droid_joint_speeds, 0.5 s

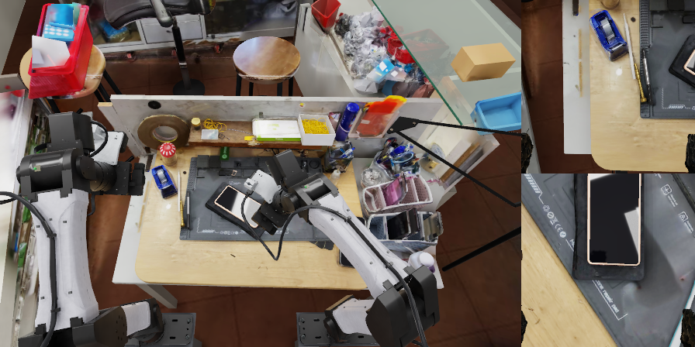R joints 30 80 69 -54 -7 -26, 271 -58 177, 29 31 -91, 83 -55 7, 93. L joints 11 76 98 -84 6 12, 274 279 312, 46 0 -89, -3 -100 -2, 94. Camera -88 -15 932, 52 -2 -85, -1 -100 2

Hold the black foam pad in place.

[0.00, 0.00, 0.00, 0.00, 0.00, 0.00, 0.00, 0.00, 0.00, 0.00, 0.00, 0.00, 0.00, 0.00]
